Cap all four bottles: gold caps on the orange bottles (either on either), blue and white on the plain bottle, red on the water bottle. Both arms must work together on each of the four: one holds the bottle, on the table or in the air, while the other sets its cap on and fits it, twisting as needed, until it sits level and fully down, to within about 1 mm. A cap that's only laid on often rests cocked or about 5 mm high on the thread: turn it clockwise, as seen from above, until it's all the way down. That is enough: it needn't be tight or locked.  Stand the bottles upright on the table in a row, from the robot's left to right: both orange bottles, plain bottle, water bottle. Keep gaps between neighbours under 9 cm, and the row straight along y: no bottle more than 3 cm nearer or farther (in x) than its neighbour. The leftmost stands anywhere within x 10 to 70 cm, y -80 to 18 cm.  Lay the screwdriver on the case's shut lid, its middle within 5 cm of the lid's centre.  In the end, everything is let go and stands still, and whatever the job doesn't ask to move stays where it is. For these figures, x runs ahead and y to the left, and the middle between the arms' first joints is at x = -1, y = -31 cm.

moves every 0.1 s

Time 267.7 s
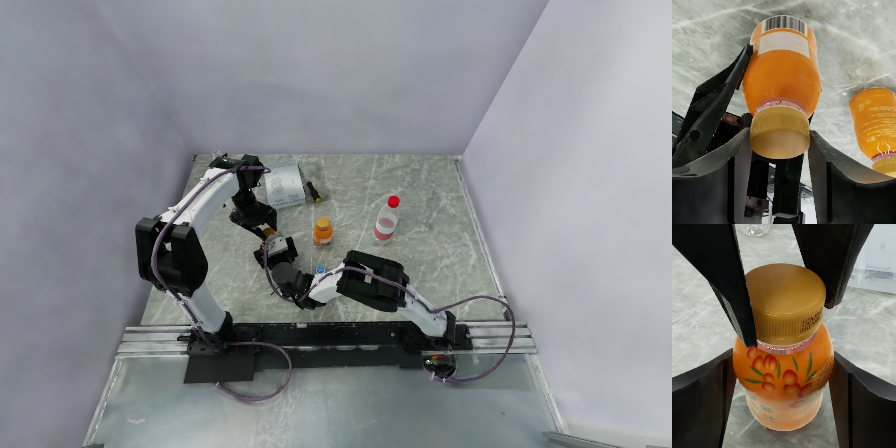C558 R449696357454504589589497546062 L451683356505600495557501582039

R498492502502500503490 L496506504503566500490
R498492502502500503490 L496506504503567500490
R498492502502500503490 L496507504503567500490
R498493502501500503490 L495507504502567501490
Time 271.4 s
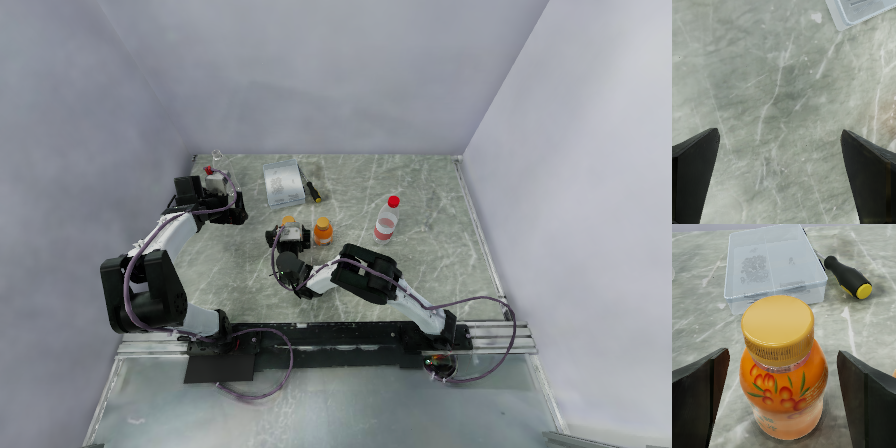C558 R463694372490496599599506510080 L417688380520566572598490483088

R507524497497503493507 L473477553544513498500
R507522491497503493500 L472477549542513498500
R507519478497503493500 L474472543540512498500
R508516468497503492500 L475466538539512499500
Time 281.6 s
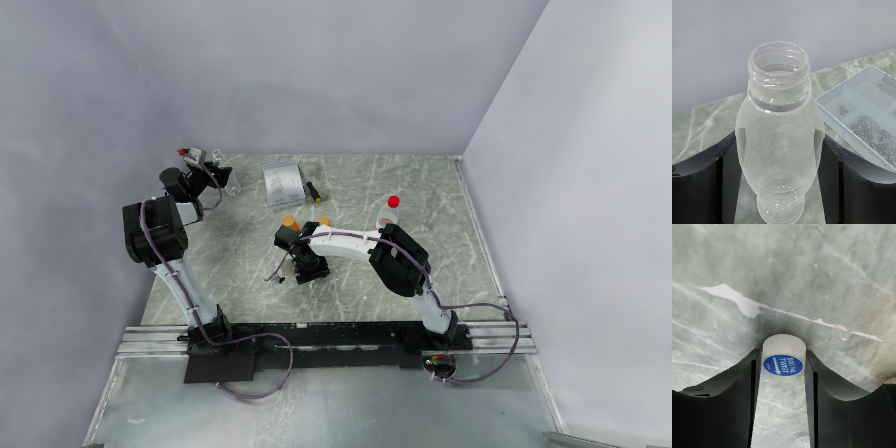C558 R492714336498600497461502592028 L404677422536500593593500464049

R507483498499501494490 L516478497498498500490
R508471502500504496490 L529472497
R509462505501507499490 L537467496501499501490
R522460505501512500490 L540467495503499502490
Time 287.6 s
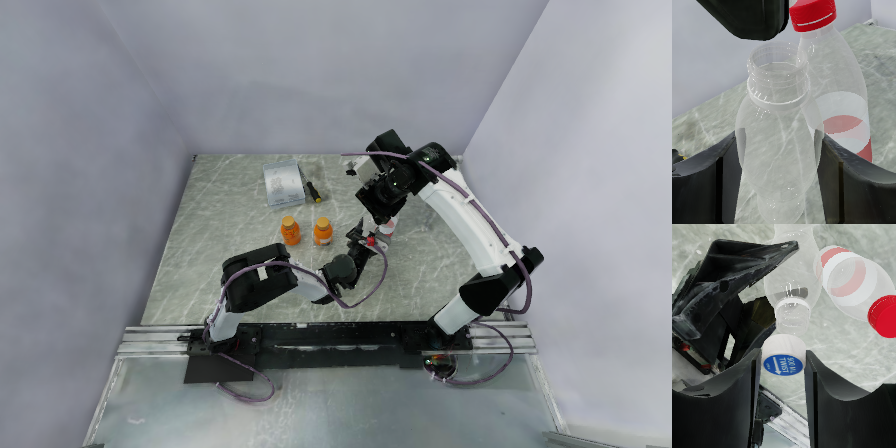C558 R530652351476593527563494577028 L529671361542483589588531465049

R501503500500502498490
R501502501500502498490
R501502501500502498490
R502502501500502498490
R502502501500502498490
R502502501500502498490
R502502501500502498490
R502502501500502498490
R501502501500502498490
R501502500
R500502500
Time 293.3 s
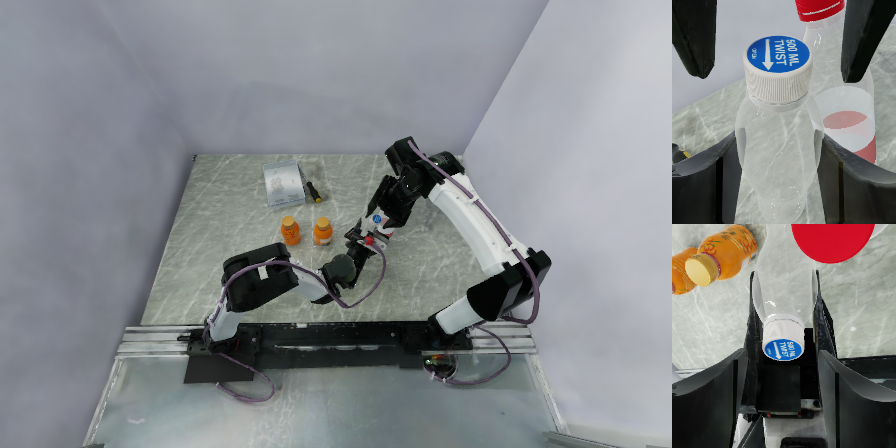C558 R529657354477593529585534460049 L528673361541484590589530465049

R513469491499500499500 L489503517487493493490
R515476493498501498500 L482502526483489488490
R515481495497502498500 L476499532480486485490
R514483497497503498500 L474497534481485483490
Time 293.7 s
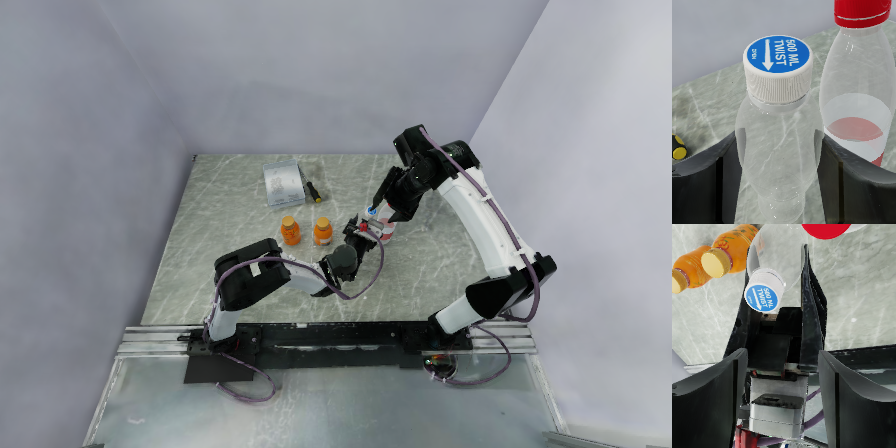C558 R531649354477592531584535458049 L525672367534491594593516468049

R514484500497503498500 L476497531483486483490
R514486501498504499500 L483505521488490487490
R513488501498504499500 L488513513491493491490
R513490501498504499500 L492522506494495496490
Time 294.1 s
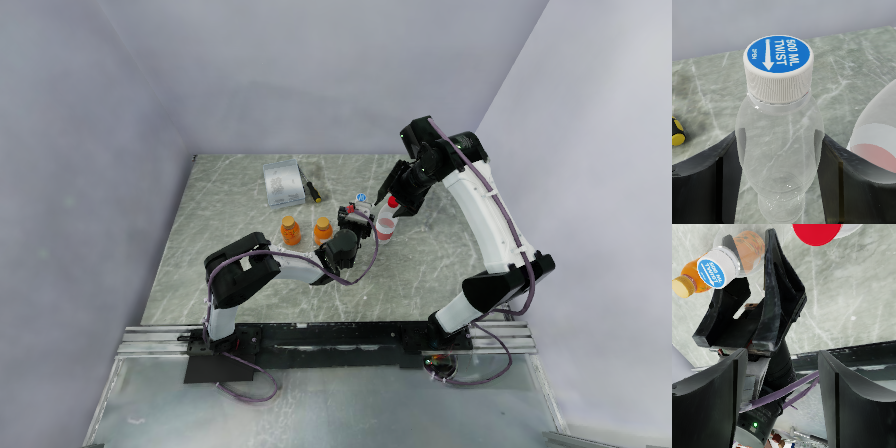C558 R533645356478592531583535455049 L521671374525496597597500475049

R511490501498504499500 L494527503495496499490
R510491503499504499500 L494529503495496501514
R510492502499504499500 L494530503496497503500
R509494501499503499500 L493524502496497502535
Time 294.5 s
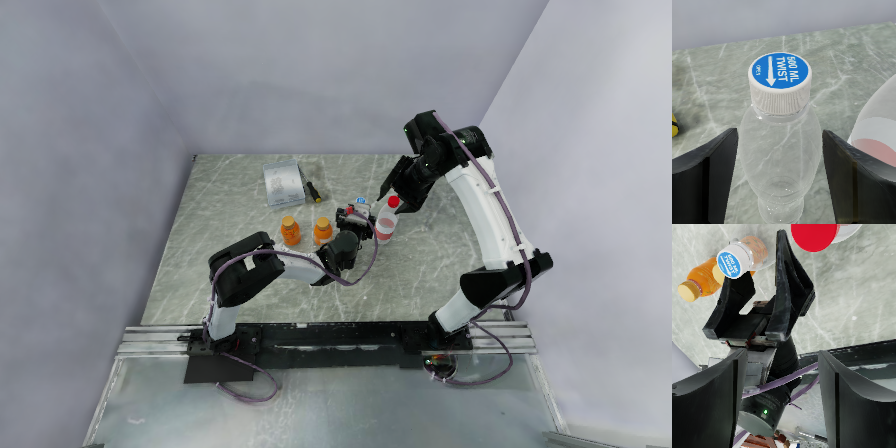C558 R535643357479592532581535453049 L521674374524498597597499476064

R508495500499503499500 L493519502497497502524
R507497499 L492517501497497502516
R506497499 L492517500497497503500
R506497499 L490515492497496503500
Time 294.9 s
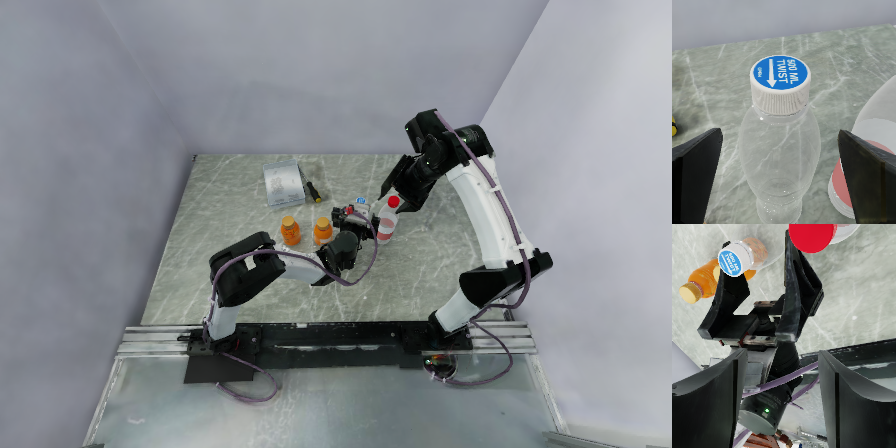C558 R535643357479593532581535452049 L521674374524497597597498476084

R506497499 L488513484497496503500
R505497499 L485510471496496504500
R505497499 L485502460497497503500
R505498499 L481495459495496502488
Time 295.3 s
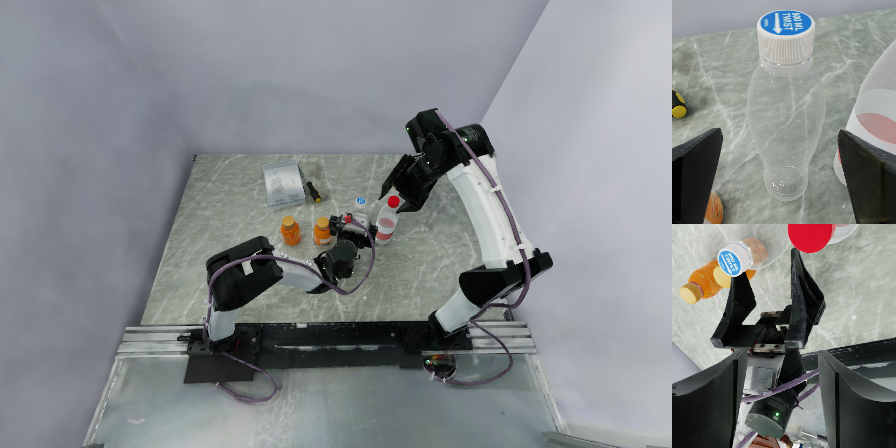C558 R535642357479593532581534452049 L519676367523500597597500477083

R504499499 L474497464493493503488
R504499499 L460505483488489504471
R504499499 L449514495485485506479
R504499499 L444520508482484506481
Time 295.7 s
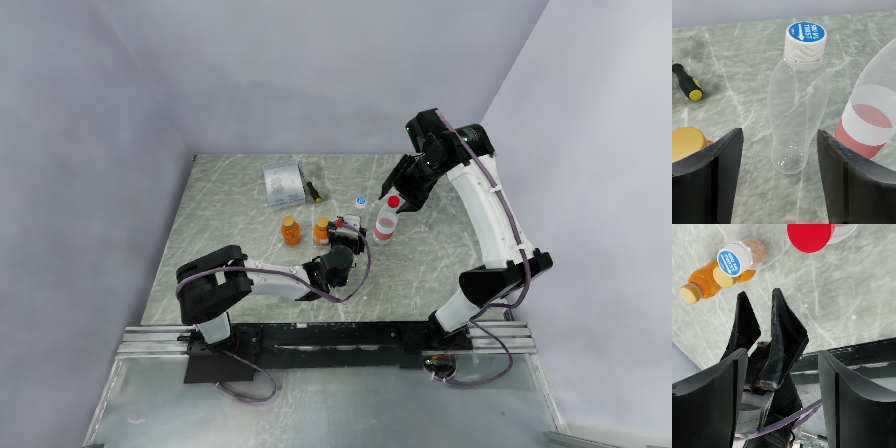C558 R535642357479593532581534452049 L514670360520504598598496480053

R504499499 L441522515481483506495
R504499499 L442526524481482506500
R504499499 L449526527481482505500
R502498500 L461524531481484503500
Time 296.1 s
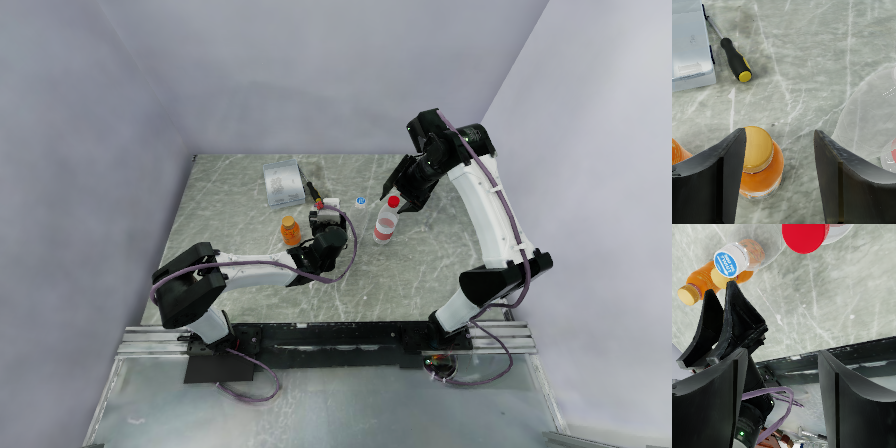C558 R536642357480593531580534451049 L498673369502520598600494499048

L468522533481485502500
L472526535480485503500
L475534535478485504500
L477541534477485506500
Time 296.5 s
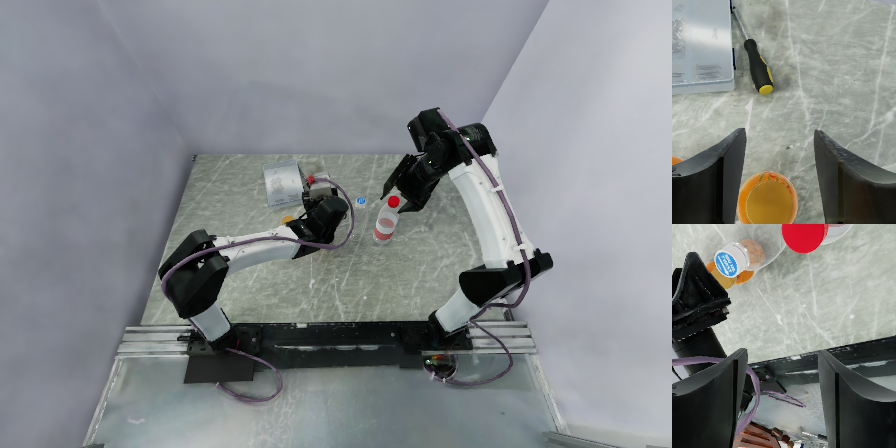C558 R536642357480593531580534451049 L492673383490532594598489514048

L477542532477485506500
L477541531477485505500
L476540530477485505500
L476540528477484505500
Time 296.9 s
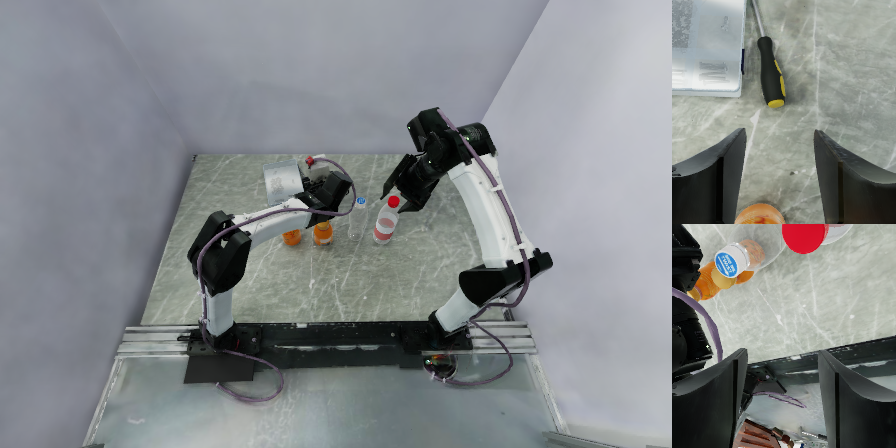C558 R536642357480593531580534451049 L489679397478547586595491529048

L475540526476484505500
L477540525477485505500
L478539523478485505500
L479534510482489506500
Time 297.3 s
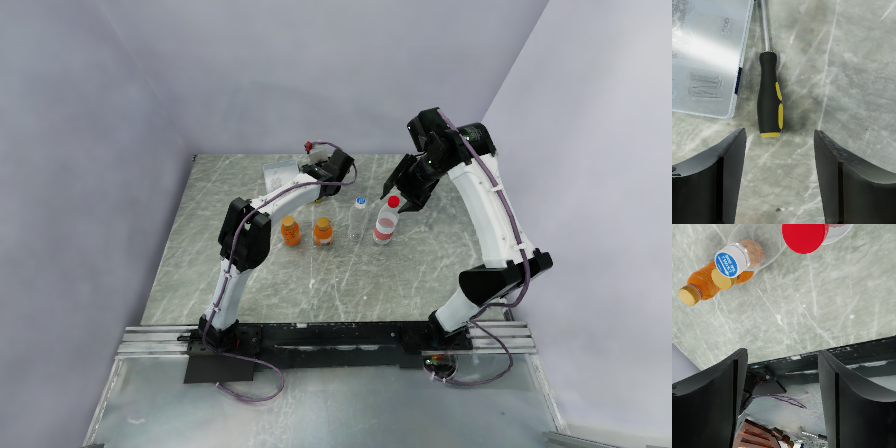C558 R536642357480593531580534451049 L487684410470557577591493540048

L481533504485491505500
L483532499488493505500
L487527505492494504500
L489526506493495503500
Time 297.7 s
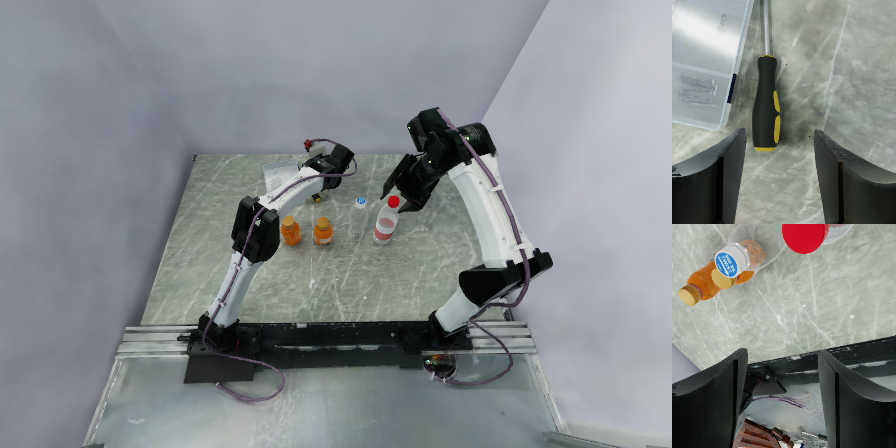C558 R536642357480593531580534451049 L486688415467562571589495546048

L486527501493495505500
L484526499493496505500
L484525496494496506500
L485524495494497505500
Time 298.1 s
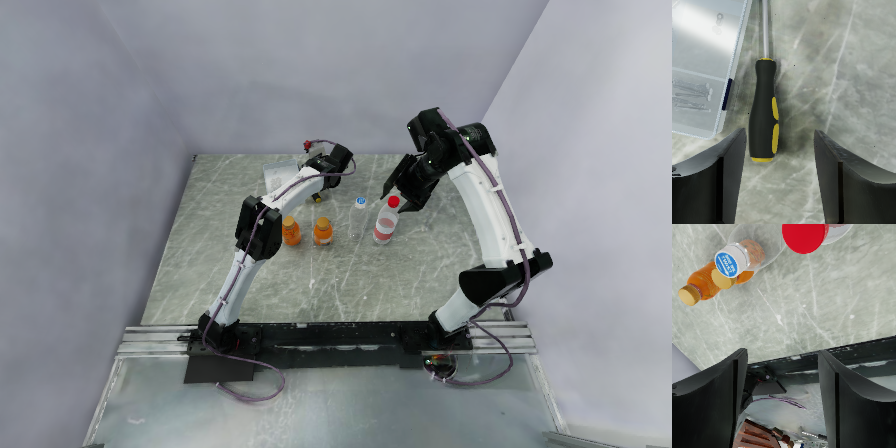C558 R536642357480593531580534451049 L486692417467564569588495547048

L485525495494497506500
L485526496494497506500
L485527495494497506500
L485528494494497506500
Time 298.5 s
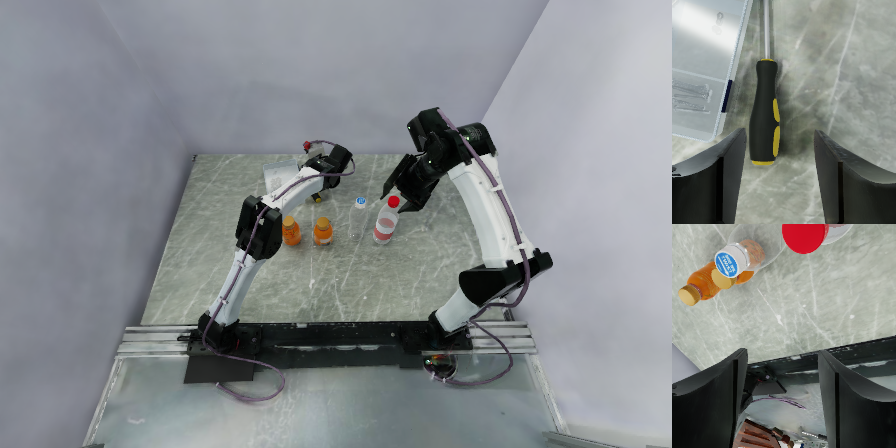C558 R536642357480593531580534451049 L485693418466564569588495547048

L486525493494497506500
L486523493494497506500
L486521493495497506500
L486521493495497506500
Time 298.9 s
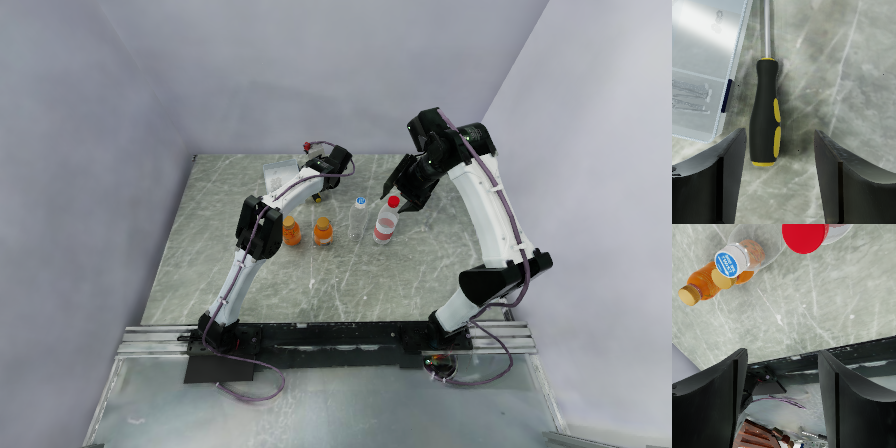C558 R536642357480593531580534451049 L485694418466564569588495547048

L486521493495497506500
L486519493495497506500
L486519494495497506500
L487517494495497506500
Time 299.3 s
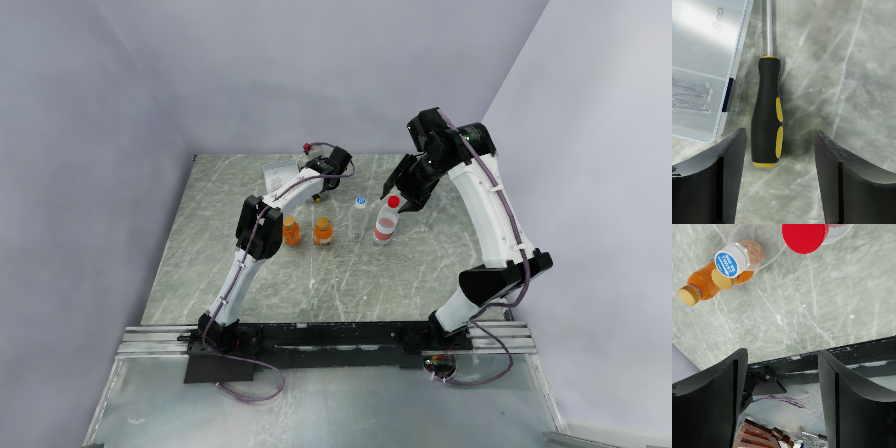C558 R536642357480593531580534451049 L485696418466565568588496548048

L488516494496497505500
L488514494496497505500
L488512494496497505500
L489512494496497505500
L489512494496497505500
L489511495496497505500
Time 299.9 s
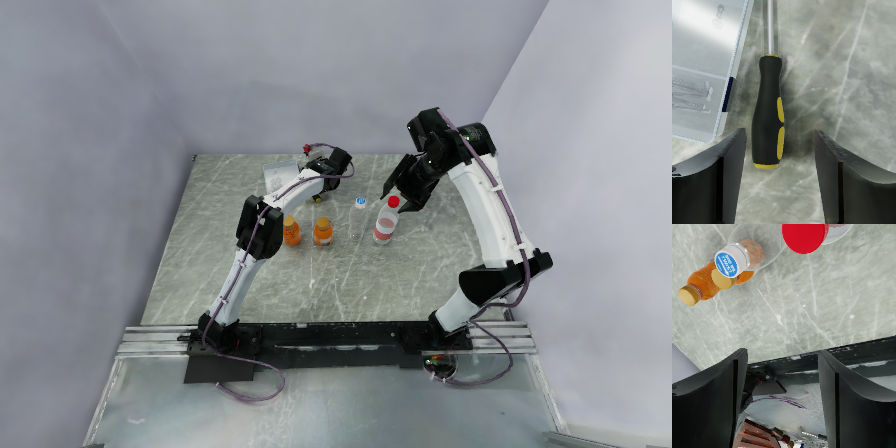C558 R536642357480593531580534451049 L485697418466565568588497548048

L489511495496497505500
L489510495496497505500
L489508495497497504500
L489506496497497504500
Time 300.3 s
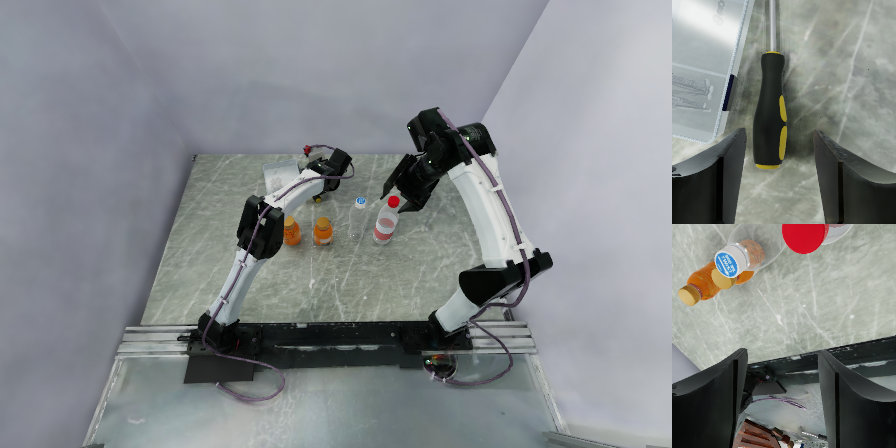C558 R536642357480593531580534451049 L484698417465566567588498548048

L489505496498497504500
L490506496498497504500
L490506496498497504500
L490506496498497504500
L489505496498497504500
L490505496498498504500
L490505496498498504500
L489509497498498504500
L488512497498498504500
L485519500498498504500
L484524503498498504500
L485525506499498503500
